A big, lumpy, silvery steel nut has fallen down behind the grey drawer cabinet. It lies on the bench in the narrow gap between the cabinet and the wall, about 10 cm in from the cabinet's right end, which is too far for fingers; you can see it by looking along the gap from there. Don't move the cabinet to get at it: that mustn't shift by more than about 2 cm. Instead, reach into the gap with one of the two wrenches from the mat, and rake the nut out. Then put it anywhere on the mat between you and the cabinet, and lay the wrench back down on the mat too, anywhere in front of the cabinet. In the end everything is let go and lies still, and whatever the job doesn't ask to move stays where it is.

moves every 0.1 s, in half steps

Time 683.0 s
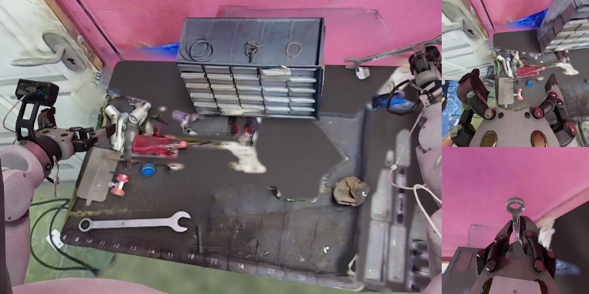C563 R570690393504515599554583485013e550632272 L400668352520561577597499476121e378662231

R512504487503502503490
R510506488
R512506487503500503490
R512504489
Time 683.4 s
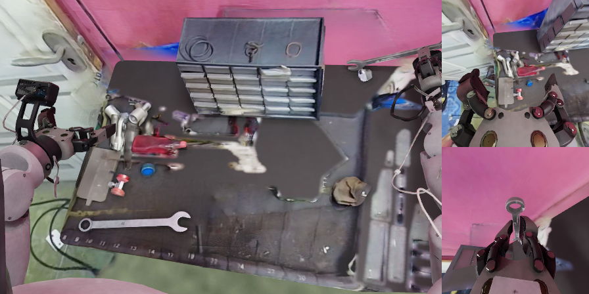C563 R573691390504513599552584487013e550633271 L400668352520561577597499476121e378662231

R507504494
hold
hold
hold
R475486506502502516490
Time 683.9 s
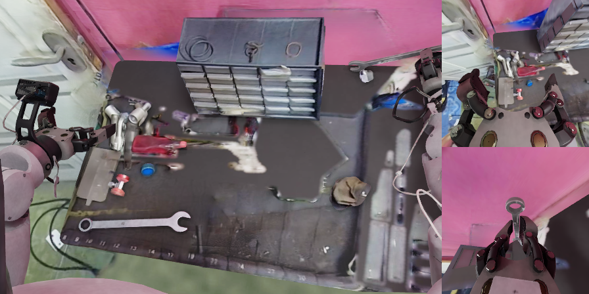C563 R573691390504513599552584487013e550633270 L400668352520561577597499476121e378662231

R451470509501506531490
R462474486488508531490
R489486457477510526490
R509492441472512523490
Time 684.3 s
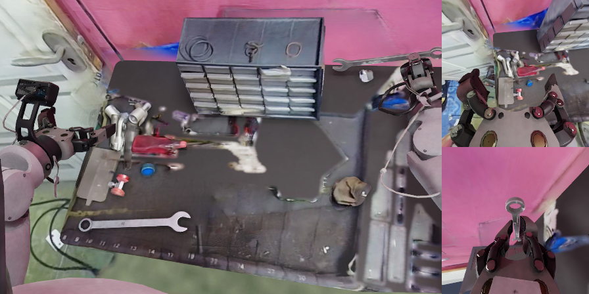C563 R566690385507526596531591473013e563624263 L400668352520561577597499476121e378662231

R505492441472512523490
R500490436470510521490
R497490431469508519490
R499486429470508515490e539468436
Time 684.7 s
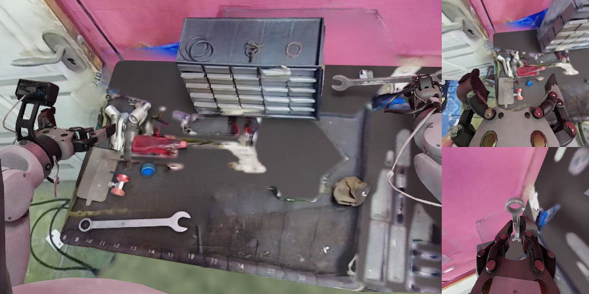C563 R565691372508549587516585450013e572615253 L400668352520561577597499476121e378662231

R500486428472506510490e531474438
R500488443479506509490
R499494439479506507490
R493494432475504508490
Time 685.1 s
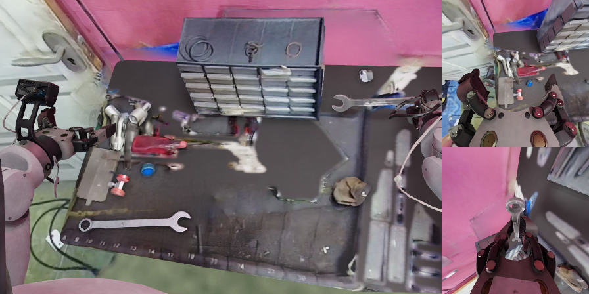C563 R565690361508563577509577437013e577612244 L400668352520561577597499476121e378662231

R495490442479504507490
R481492451479504507490
R460498449475504510490
R459496464481502508490
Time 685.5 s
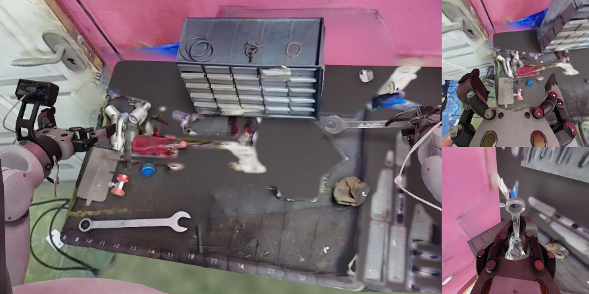C563 R559691348506577563502563423013e579608239 L400668352520561577597499476121e378662231

R452498478485500507490
R441504482484502510490
R424508482482500512490
R447502491489498507490
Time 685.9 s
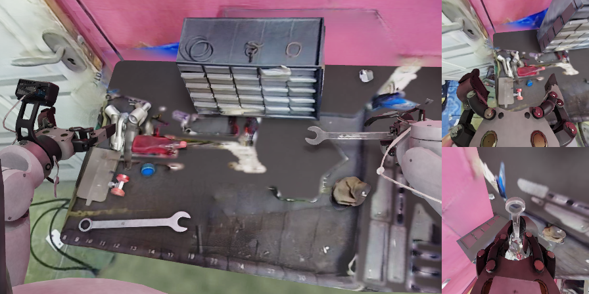C563 R549693343502585553497553416013e578609242 L400668352520561577597499476121e378662231

R447502491489498507490
R438506487485502507490
R421508485484500510490
R441504493490498508490e490520519
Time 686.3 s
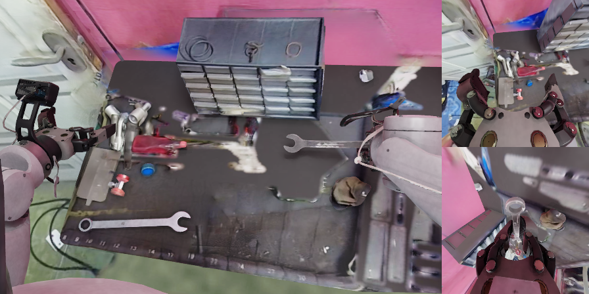C563 R537694340498589545493544411013e576610246 L400668352520561577597499476121e378662231

R445504492489498507490e488522519
R437512483483500508490
R420514479482500510490
R442508488490500508490
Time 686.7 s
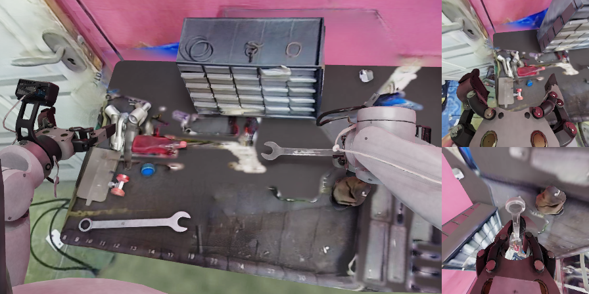C563 R526696337493593535490534407013e573614251 L400668352520561577597499476121e378662231

R444508488488500509490
R437512483484500510490
R422514482482498510490
R448508489489498507490
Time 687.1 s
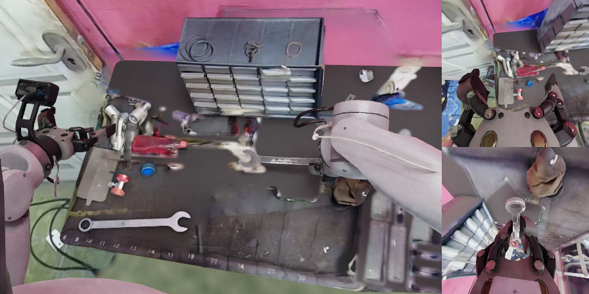C563 R515699334488596526487524404013e570616256 L400668352520561577597499476121e378662231

R450514488489500507490
R443524484484502510490
R430526481482500512490
R434532480484498510490e469534525
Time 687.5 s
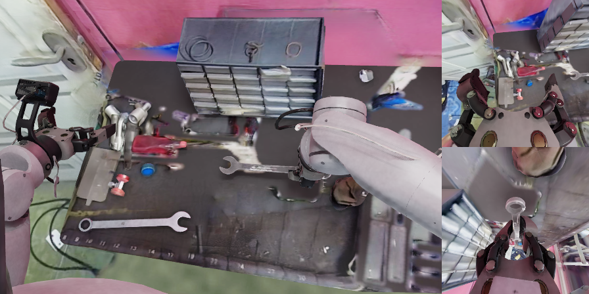C563 R504702331482597516485514402013e566620262 L400668352520561577597499476121e378662231

R438536479484498510490e468536521
R442534478484500512490
R467520489491500506490
R474516492493498504490
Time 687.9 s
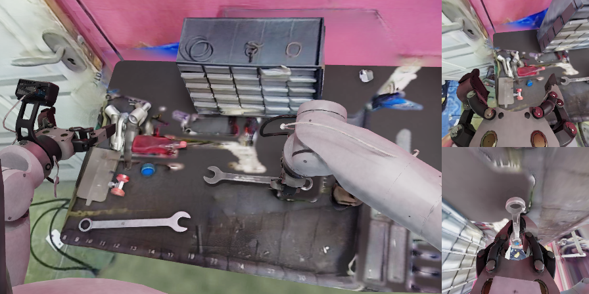C563 R495708328476597507484504401013e561625265 L400668352520561577597499476121e378662231

R474518492491500504490
R471520488491500506490
R477520489495498503490
R481516490495498503490
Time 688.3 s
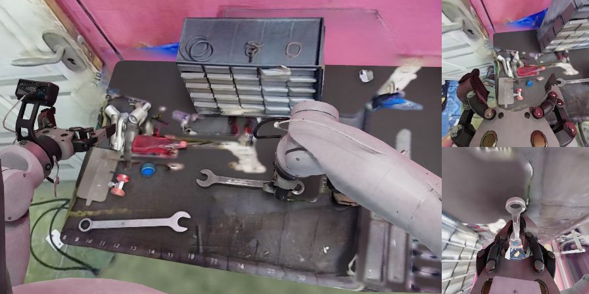C563 R490711327473596503484498401013e558627267 L400668352520561577597499476121e378662231

R488510492
R492510493
R492514493
R492516493498498500490
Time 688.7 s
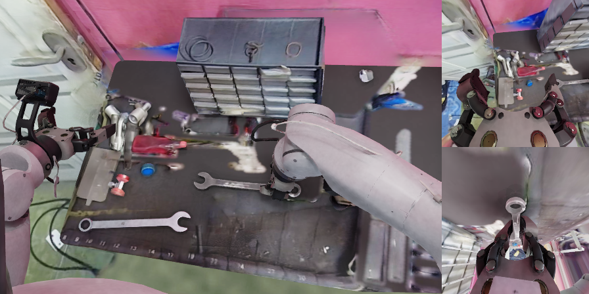C563 R488713326472596502484497401013e557628268 L400668352520561577597499476121e378662231

R493516495
R495514495498498500490
R495510495498498500527
R497504497498500500527
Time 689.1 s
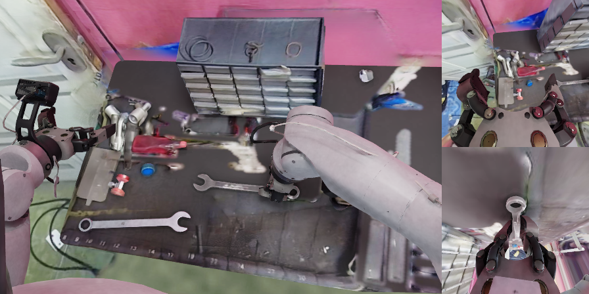C563 R488715326472596501484496401016e556629268 L400668352520561577597499476121e378662231

R499502496498500500523
R501502496500498500506
hold
R502502498
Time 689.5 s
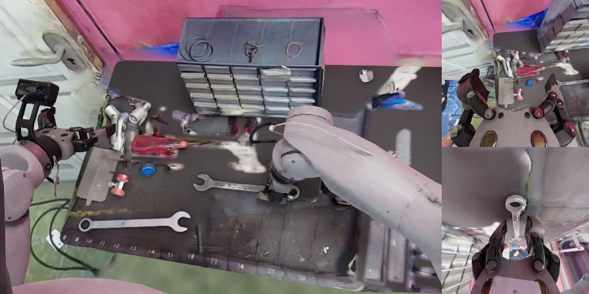C563 R487715326471596501484496401039e556629268 L400668352520561577597499476121e378662231

R502504498
hold
hold
hold
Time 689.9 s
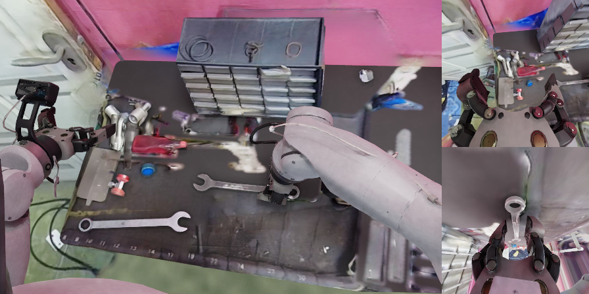C563 R487715325471596500485496401039e556629268 L400668352520561577597499476121e378662231

hold
R512472508502490498511
R521446514503478495511
R534442531510474490508
